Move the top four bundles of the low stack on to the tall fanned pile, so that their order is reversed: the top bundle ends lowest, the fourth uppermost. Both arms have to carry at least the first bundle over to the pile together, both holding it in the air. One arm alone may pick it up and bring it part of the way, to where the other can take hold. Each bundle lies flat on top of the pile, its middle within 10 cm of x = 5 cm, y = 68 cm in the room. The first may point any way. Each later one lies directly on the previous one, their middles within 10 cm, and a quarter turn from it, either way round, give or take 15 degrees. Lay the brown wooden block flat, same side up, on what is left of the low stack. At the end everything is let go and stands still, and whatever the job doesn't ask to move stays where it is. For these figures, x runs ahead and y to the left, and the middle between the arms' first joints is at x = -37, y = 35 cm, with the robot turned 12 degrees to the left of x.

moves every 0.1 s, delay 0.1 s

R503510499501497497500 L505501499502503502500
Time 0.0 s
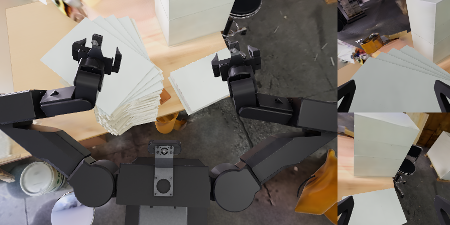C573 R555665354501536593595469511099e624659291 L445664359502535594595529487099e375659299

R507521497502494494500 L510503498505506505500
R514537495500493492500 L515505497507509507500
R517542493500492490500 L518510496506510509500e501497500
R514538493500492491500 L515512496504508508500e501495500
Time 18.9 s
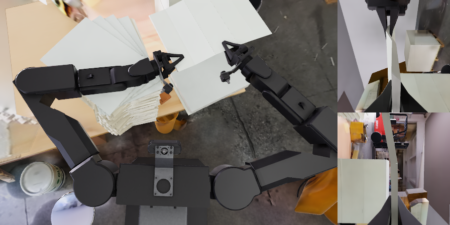C573 R545672366435501576499400500005e633667276 L511676354591500540501600500005e394658318

R458499489 L460491490
R458500489 L461490488
R459500489499497501495 L461490489
R459500489499497501495 L462489489
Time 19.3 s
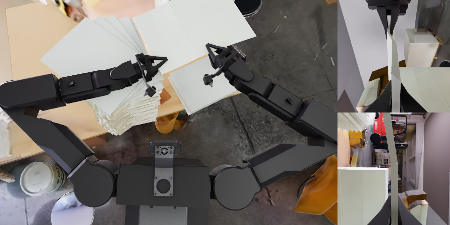C573 R529672363434500575499400500005e627665288 L495675351591500541500600500005e380658305

R459501489 L462490489
R459501489 L461491489
R458502489 L461492489500498499495
R459502489 L462492489
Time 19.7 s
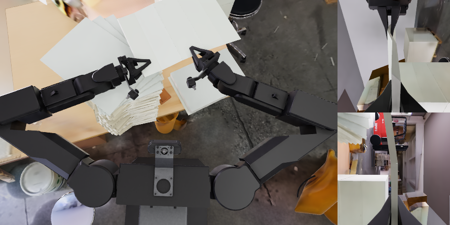C573 R515672360434500575499400500005e620663299 L480675348591501542499600499005e370660291

R459502489 L462492489
R459502489 L461492489
R459502489499497500495 L462492490
R460501489499497500495 L462492490
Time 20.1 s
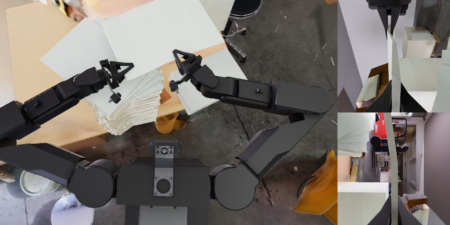C573 R502672357434501575499400500005e610662310 L468675345591501542499600498005e364663278

R460501490 L462492490
R459500489 L461492491503498499495
R460500491 L461491491503498499495
R460500491 L462492491502498499495
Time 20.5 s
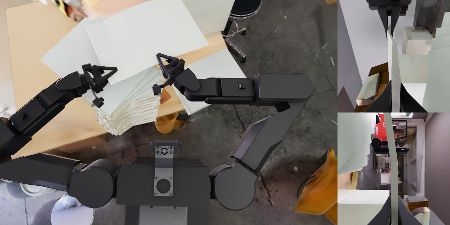C573 R488672354433501574499400501005e597660320 L454676341591502542499600497005e359668263

R460500492e459493520 L462491492503498499495
R459500491e457493518 L461490492503498499495
R459501492 L461490492503498499495
R460500491501498499495 L461489492503497499495
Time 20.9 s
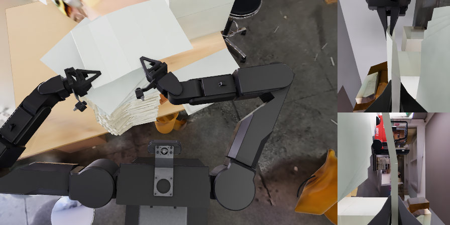C573 R472673350433501574500400502005e580659328 L438676338591501542500600497005e358672249

R460501491500498499495 L461492492502498499495
R459502491 L461492491502498499495
R462502492499498499495 L463493492502498499495
R463508492497498498495 L464498493500497497495
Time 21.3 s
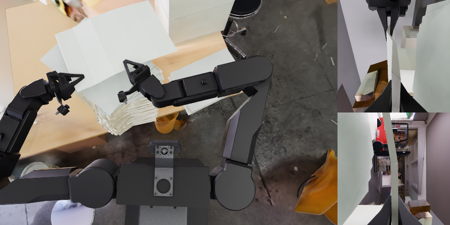C573 R458674348432504573499400504006e566658332 L424677335591501542501600494005e358676240

R464512491495499497495 L465505493498498496495
R470512492495499497495 L472505494498498497495
R479521494491499495495 L481516496493497495495
R487531496487499492495 L488525497488498493495
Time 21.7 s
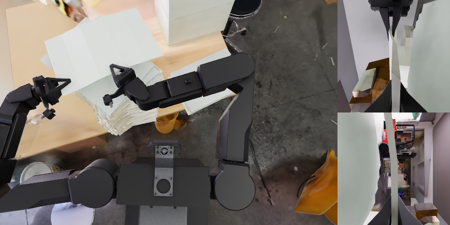C573 R450680346432515572493401515005e557658334 L416683332590501543506599485005e358677235

R490526497490499494495e488504502 L492522497490499494495
R492513497496499498495 L494506498497498498525
R495507497 L497500499500499499525
R495506497 L498499499500499499520
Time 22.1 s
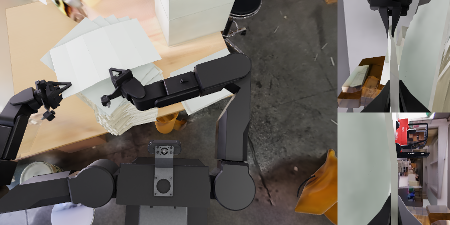C573 R448683346433521571492403521005e555659334 L415688332590501543509597478026e358677235

R496506497 L498494499
R496506498 L497493499503499499500
R497506498 L497492499503499499500
R499504499 L498494499
